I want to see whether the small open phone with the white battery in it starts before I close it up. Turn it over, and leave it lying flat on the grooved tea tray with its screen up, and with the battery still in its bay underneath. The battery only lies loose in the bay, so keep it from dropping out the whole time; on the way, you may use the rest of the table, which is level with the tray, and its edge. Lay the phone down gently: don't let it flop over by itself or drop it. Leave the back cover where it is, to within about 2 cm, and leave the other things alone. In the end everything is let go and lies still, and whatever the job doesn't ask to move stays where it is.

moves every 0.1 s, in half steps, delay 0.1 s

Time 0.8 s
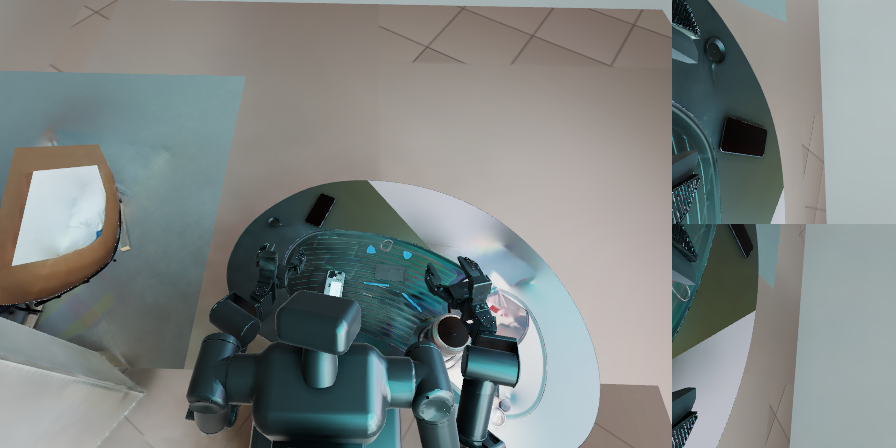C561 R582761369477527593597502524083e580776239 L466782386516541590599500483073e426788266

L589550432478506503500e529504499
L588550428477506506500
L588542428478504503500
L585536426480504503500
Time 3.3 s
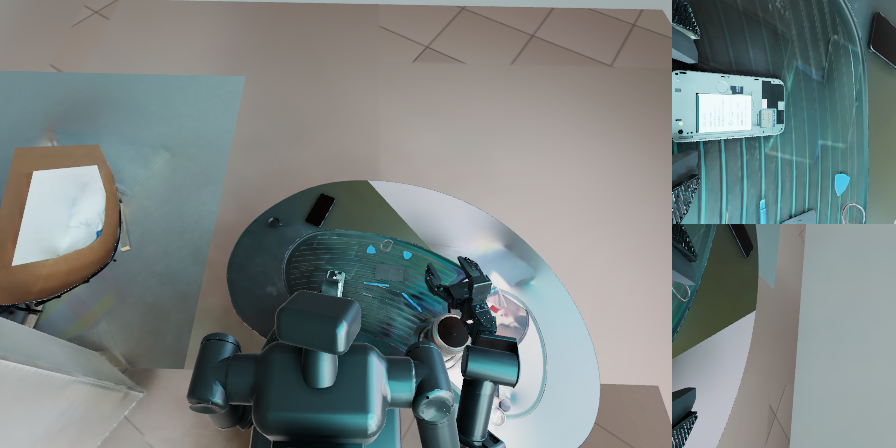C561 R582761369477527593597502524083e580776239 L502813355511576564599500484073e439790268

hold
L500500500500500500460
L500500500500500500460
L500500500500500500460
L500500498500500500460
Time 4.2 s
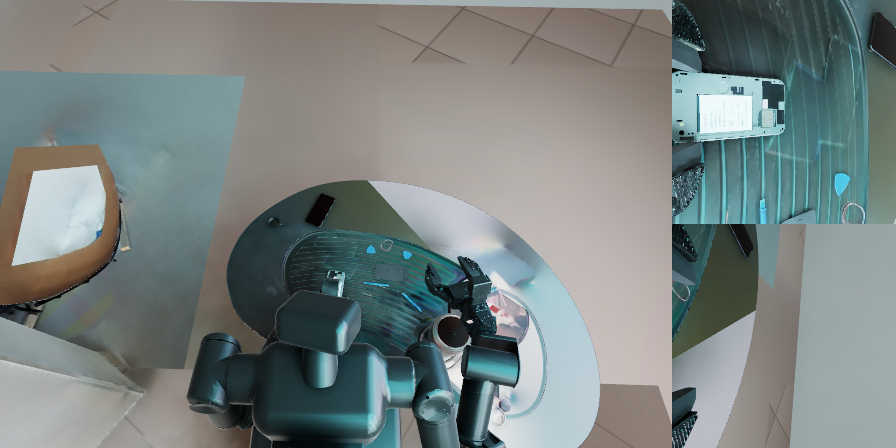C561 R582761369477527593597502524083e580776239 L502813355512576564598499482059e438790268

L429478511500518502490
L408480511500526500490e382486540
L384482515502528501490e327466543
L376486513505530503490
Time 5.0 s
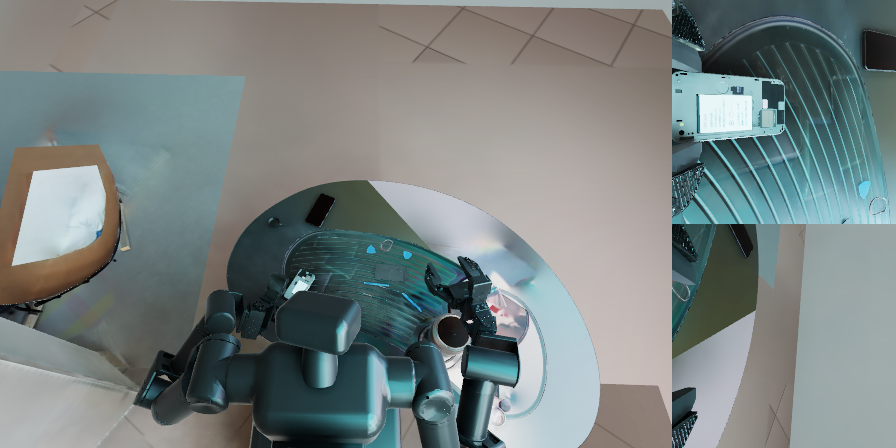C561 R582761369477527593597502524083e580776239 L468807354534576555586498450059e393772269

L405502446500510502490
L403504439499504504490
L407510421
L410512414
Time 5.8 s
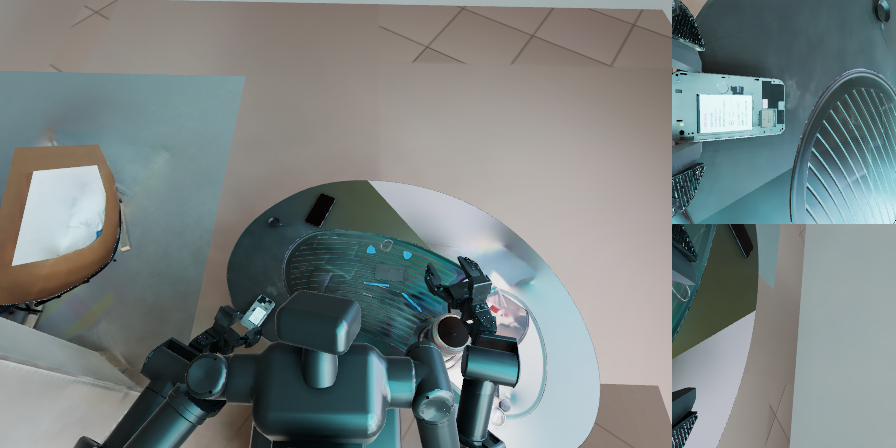C561 R582761369477527593597502524083e580776239 L436808330536575555583501444059e389726223

L479516470e506458490
L487518480e496474501
L495514489
L499510494
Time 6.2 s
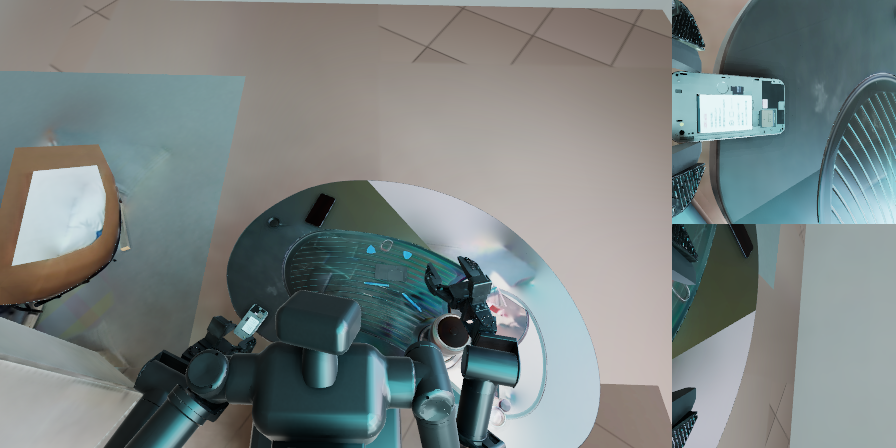C561 R582761369477527593597502524083e580776239 L432812325536576554583500445059e392718219

L500504498
hold
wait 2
L503500503
L506500507
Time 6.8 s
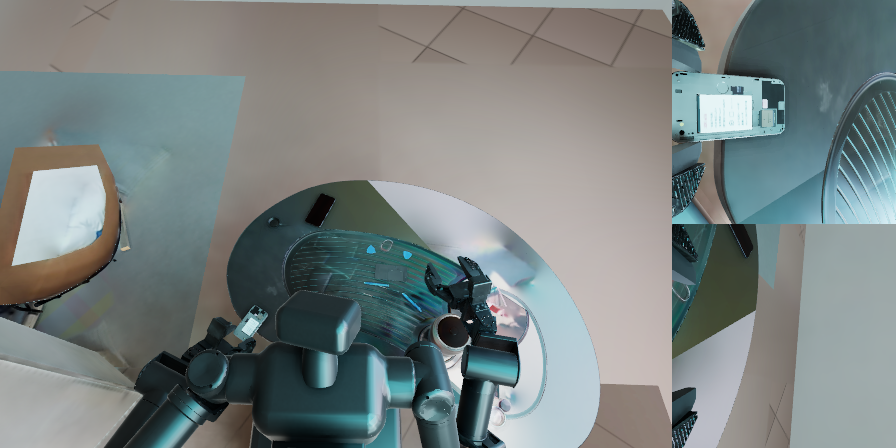C561 R582761369477527593597502524083e580776239 L432813324536576554583500445059e391718219

L504500507
L503500503
hold
hold
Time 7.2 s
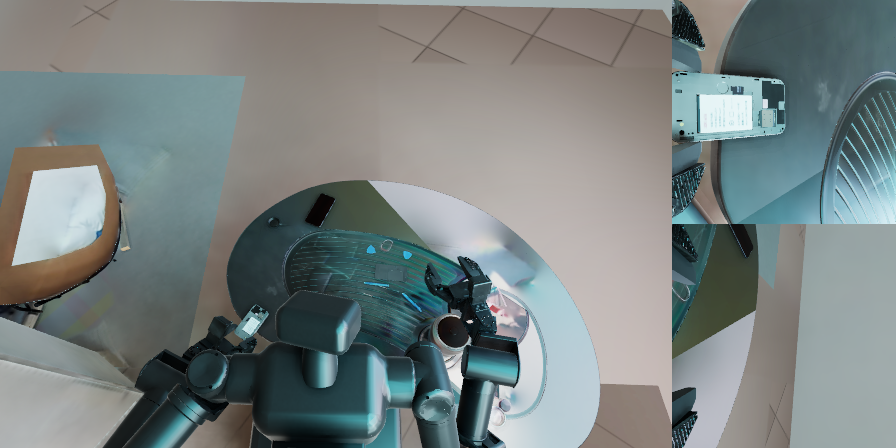C561 R582761369477527593597502524083e580776239 L432813325536576554583500445059e391719220

hold
L500498502500500500514
L500498500500500500513
L493496489500500500511
L485494479500500500506
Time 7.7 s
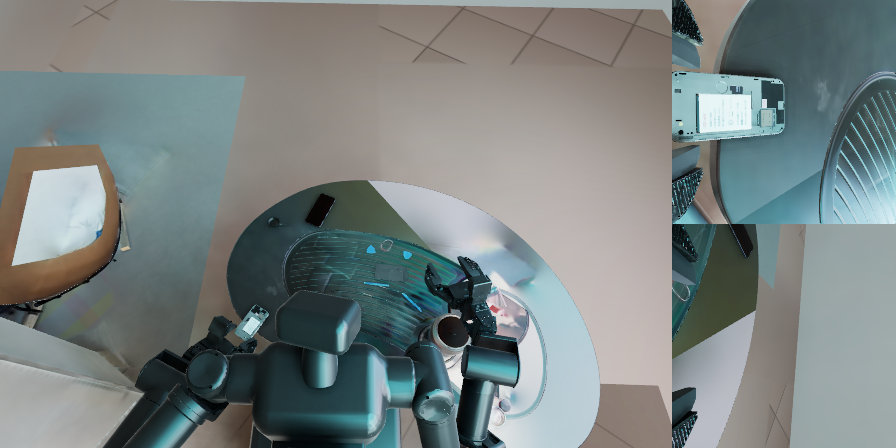C561 R582761369477527593597502524083e580776239 L433812325536576554583500445067e391718220

L471494457
L462494443499500502500
L468498450509526522500e520430491
L477500464521550538500e498440509
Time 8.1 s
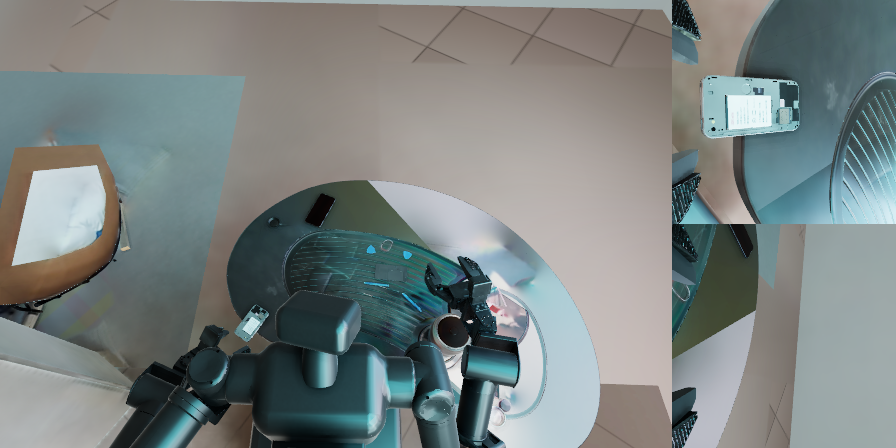C561 R582761369477527593597502524083e580776239 L428810318536576555581505441071e397710215

L491502471532560540500
L492504473537558536500
L495506479547554534500
L496506484554552530500
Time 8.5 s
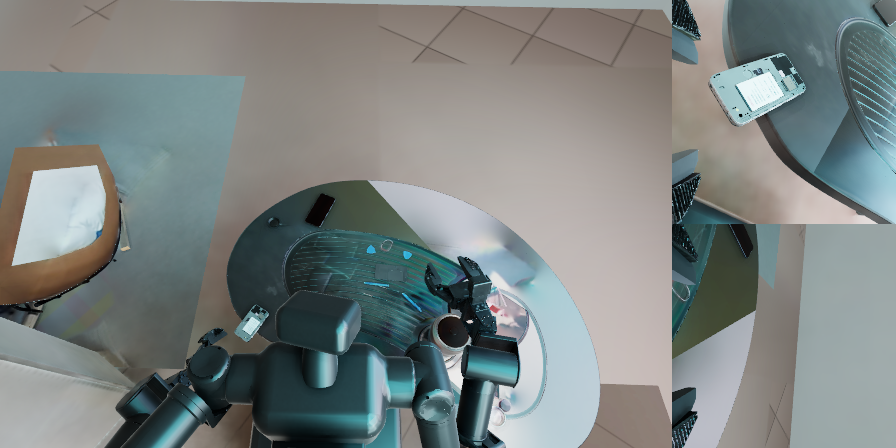C561 R582761369477527593597502524083e580776239 L426809314538570560546542422071e396704217

L499506488557548532500
L499504496557544534500
L502504501560538535500
L501504506560534535500
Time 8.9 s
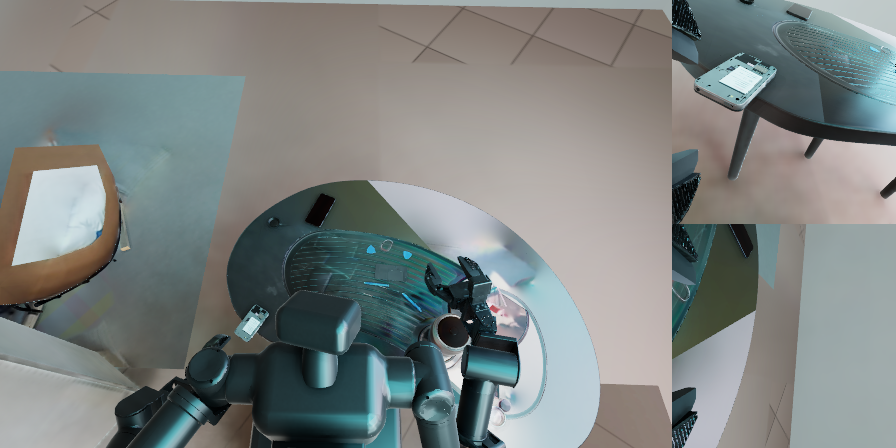C561 R582761369477527593597502524083e580776239 L426810312546552572505579439071e397712215

L510504514561522523500
L514504523562514508500
L525506537559504488500
L532506550555500473500
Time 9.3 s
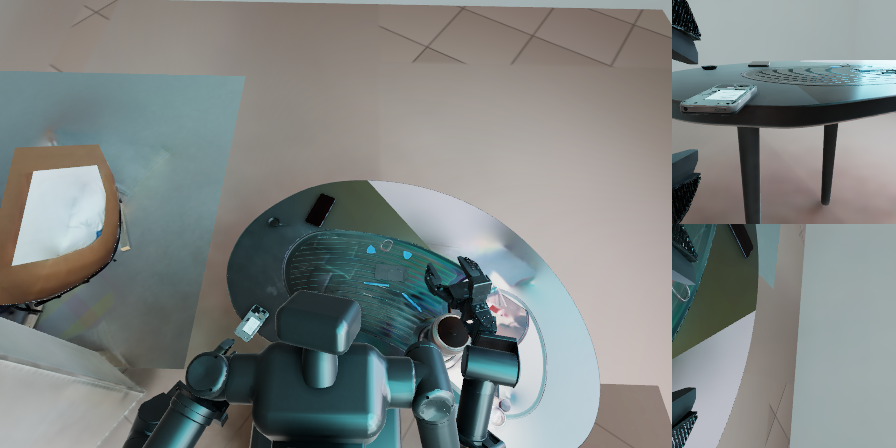C561 R582761369477527593597502524083e580776239 L428810315553523582488597480071e401727214

L532508550532500478500
L527508545512500491500
L518502531
L511502520
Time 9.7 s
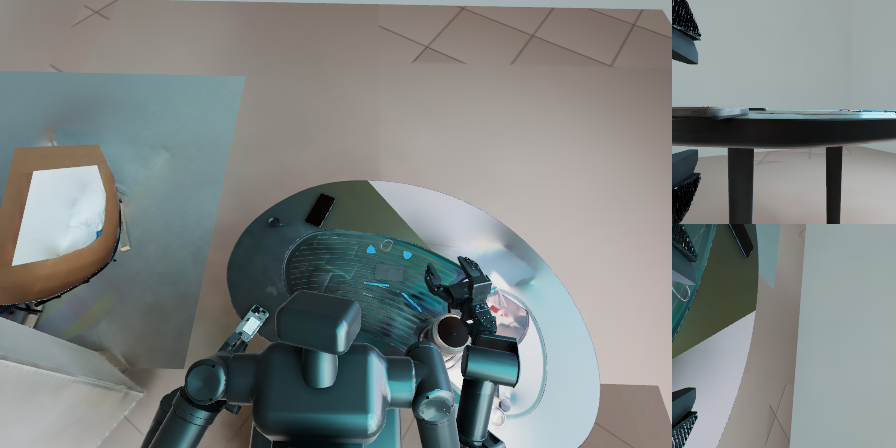C561 R582761369477527593597502524083e580776239 L434810324554500584500600500071e402744218

L504502509
L501500504
hold
hold
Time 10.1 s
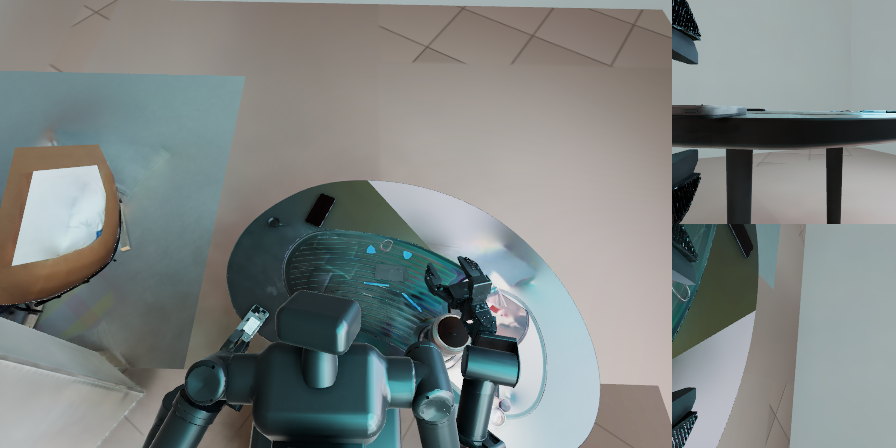C561 R582761369477527593597502524083e580776239 L435811325554500584500600500071e403745219

L500502502500500500460
L500500502500500500460
L500500500500500500460
L500500500498500500460
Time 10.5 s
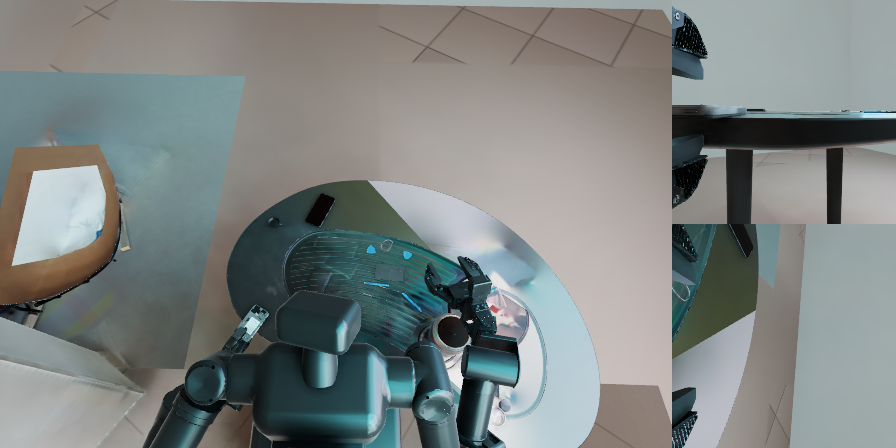C561 R582761369477527593597502524083e580776239 L435811326554500584500600500041e403746219

L500500500498500500464
L498500499500500500475
L498500499500500500489
L500500500500500500490
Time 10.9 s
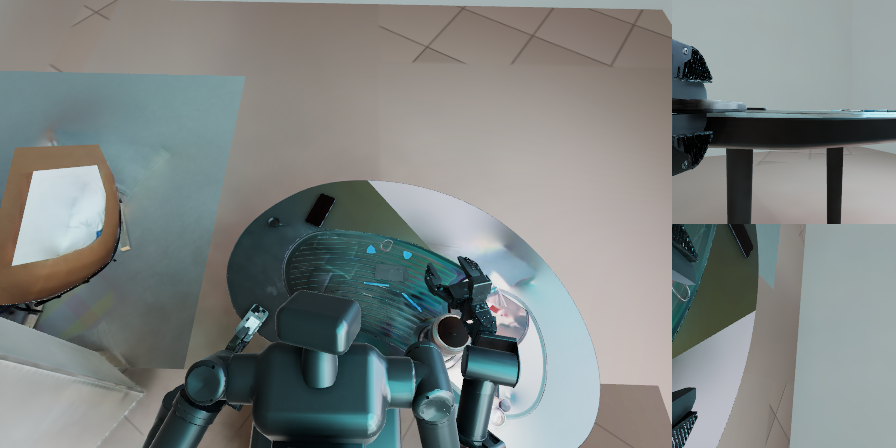C561 R582761369477527593597502524083e580776239 L435811326554500584500600500010e403745219

L500500500500500500490
L497476497
L496454493
L496446493482500486490
L499450494463498472490
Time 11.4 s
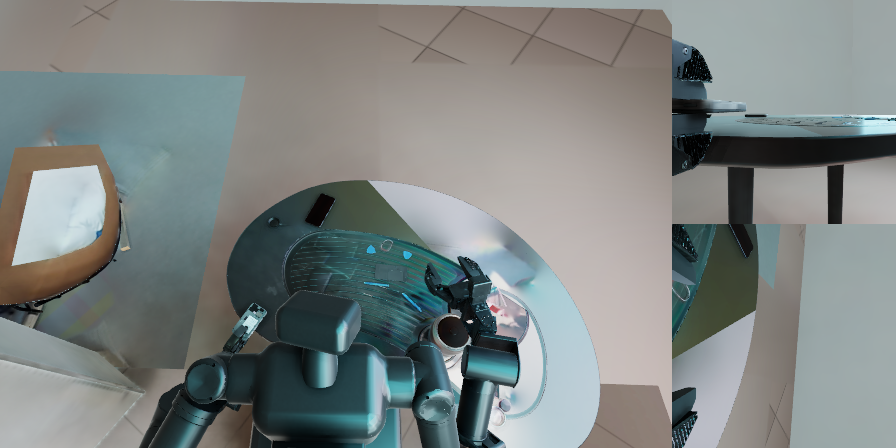C561 R582761369477527593597502524083e580776239 L435805325554501584502600497010e401740218

L504454501451498458490
L507458504444496447490
L511462512443492444490
L515466513445488441490
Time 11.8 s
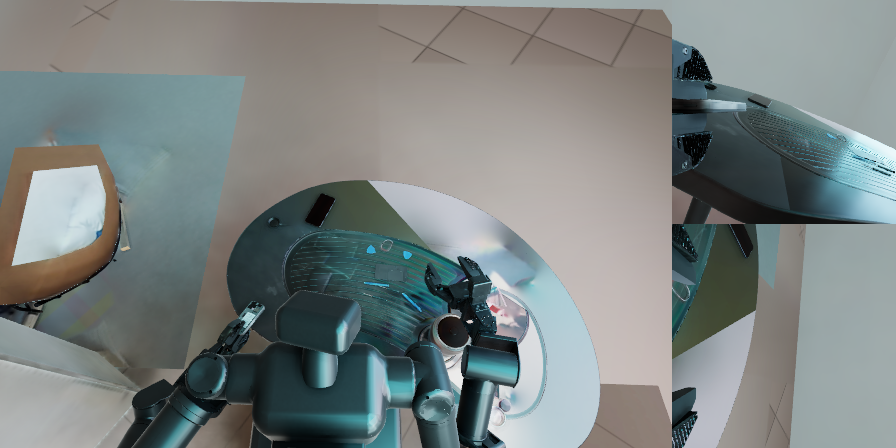C561 R582761369477527593597502524083e580776239 L435796327553514584534587464010e393727219

L518472514444486437490
L516478515442484436490
L515482511442482429490
L514486509443478425490
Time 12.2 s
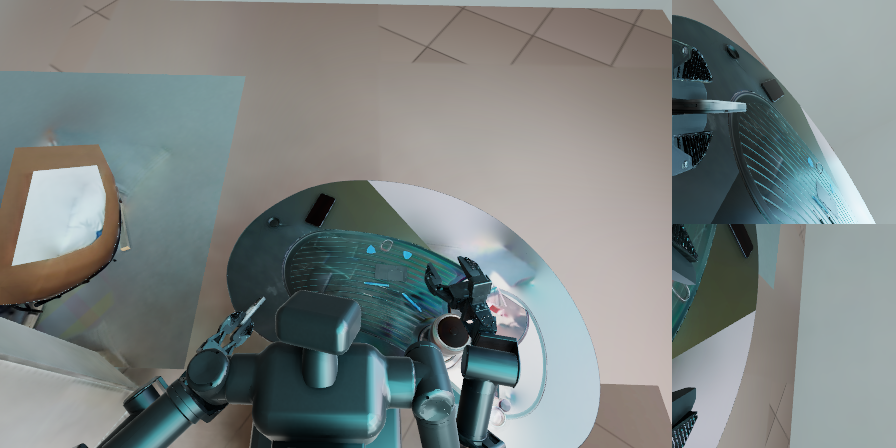C561 R582761369477527593597502524083e580776239 L437790331552523582570543443010e384716226

L510494500444478421490
L508500492446480418490
L498510484450482419490
L495514479454482420490e478496536
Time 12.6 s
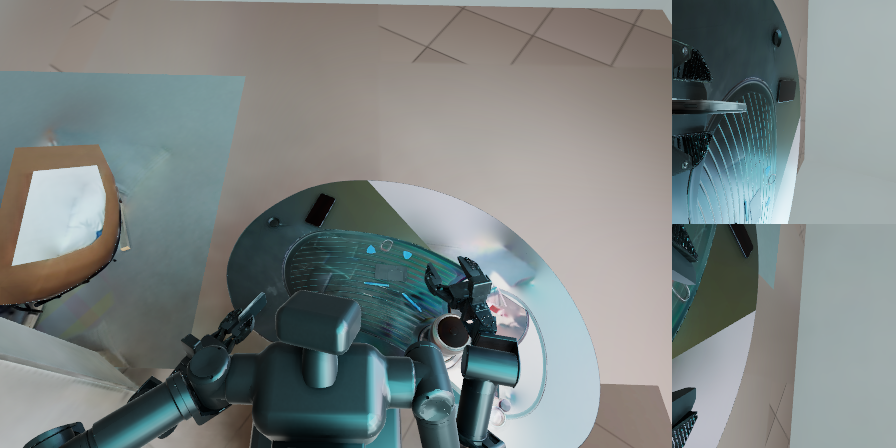C561 R582761369477527593597502524083e580776239 L438788332554524581584475452010e377711236

L488522474457484424490e483502531
L488522474462488425490
L490530476464492424490
L490536476463492422490
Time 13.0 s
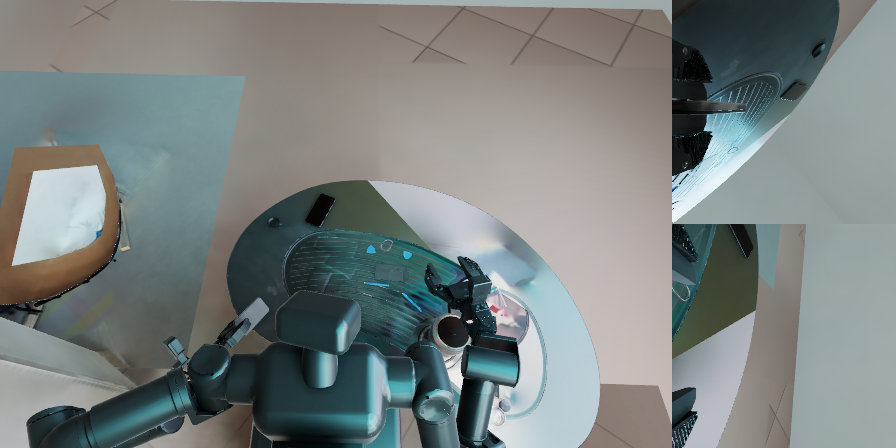C561 R582761369477527593597502524083e580776239 L436792328557516580558422474010e373711244

L492540481463494420490e484538537
L493544489464496418490e483552549
L496544501481498445490
L501546506494502475490
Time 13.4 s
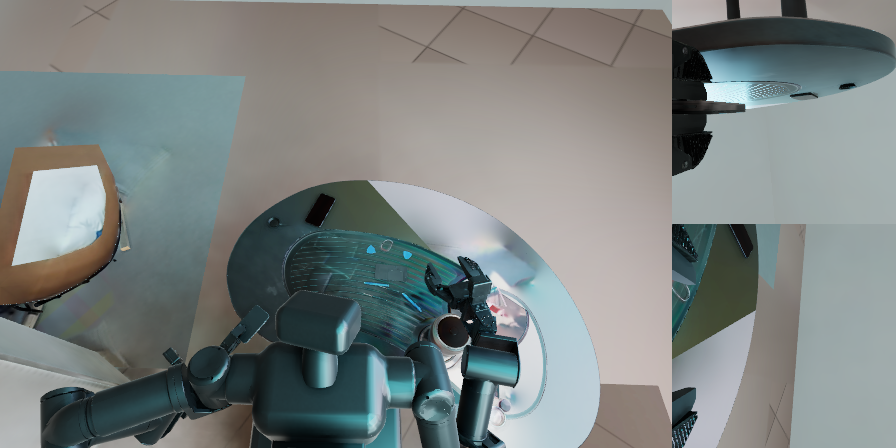C561 R582761369477527593597502524083e580776239 L434800324560503580507400499010e369719253

L505538503500502492490
L503532505
L503526505
L504524507
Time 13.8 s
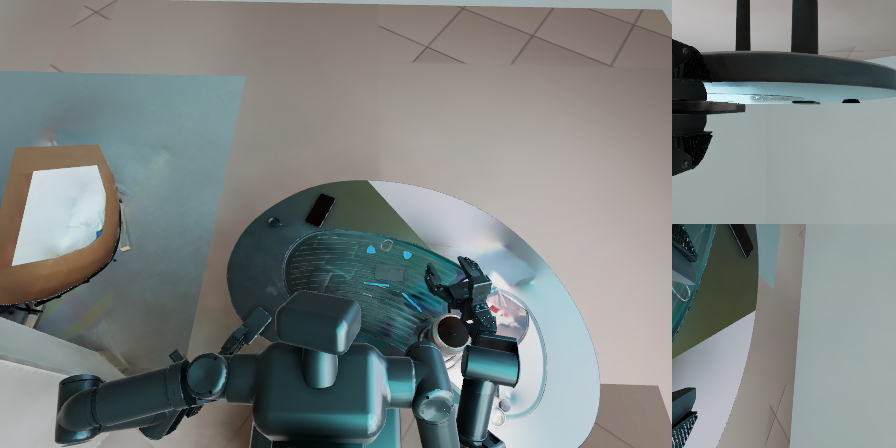C561 R582761369477527593597502524083e580776239 L434808325560500580500400500010e368728259

L503512505
hold
hold
hold
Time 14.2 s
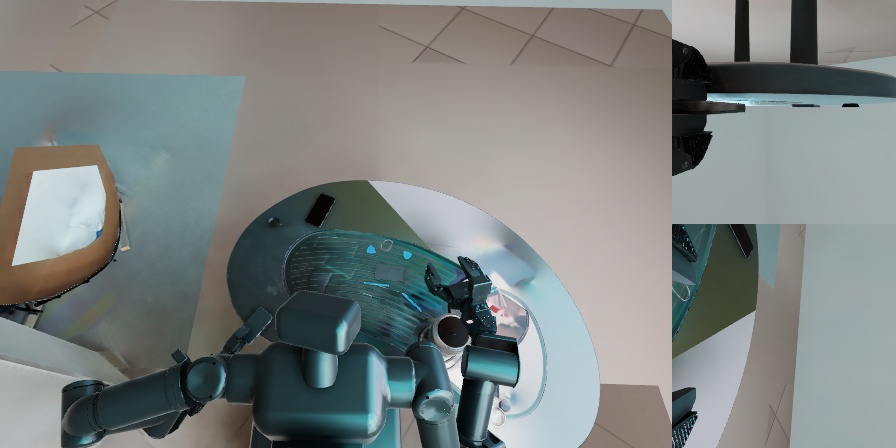C561 R582761369477527593597502524083e580776239 L435810326560500580500400500010e369731257

hold
L500502498
L500506498
L500506500
L498506500
L500506500
